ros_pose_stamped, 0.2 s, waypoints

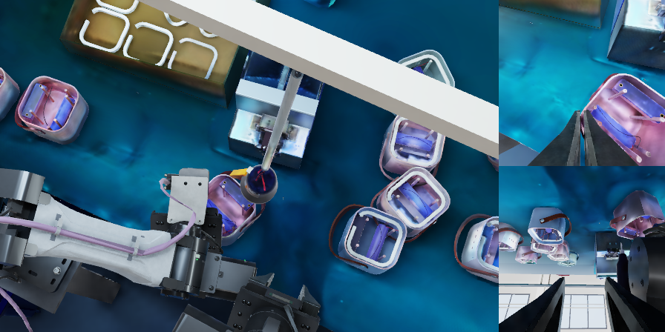R 115 -109 213, 63 3 -77, -6 100 -1, 40. L 181 75 82, 62 27 -74, 39 -92 -1, 3. Camera 37 -93 1090, 23 11 -97, 43 -90 0
right_pose: {position: {x: 0.1151, y: -0.1088, z: 0.2127}, orientation: {x: -0.031, y: 0.941, z: 0.004, w: 0.337}}
right_gripper: {position: 0.0404}
left_pose: {position: {x: 0.1808, y: 0.0748, z: 0.0820}, orientation: {x: -0.914, y: -0.182, z: -0.354, w: 0.077}}
left_gripper: {position: 0.0031}

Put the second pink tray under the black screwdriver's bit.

right_pose: {position: {x: 0.1151, y: -0.1089, z: 0.2129}, orientation: {x: -0.030, y: 0.941, z: 0.005, w: 0.337}}
right_gripper: {position: 0.0391}
left_pose: {position: {x: 0.1857, y: 0.0747, z: 0.0852}, orientation: {x: -0.908, y: -0.178, z: -0.371, w: 0.076}}
left_gripper: {position: 0.0000}
